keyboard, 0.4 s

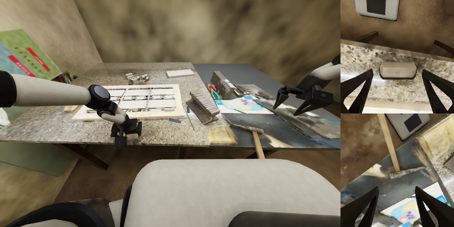R 478 273 286, -9 99 -13, -82 0 57, 64. L -205 433 265, 0 100 1, -99 0 -15, 88. Base. Camera 468, 0 72 70, 100 0 0

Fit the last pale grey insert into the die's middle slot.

L> a2 f3
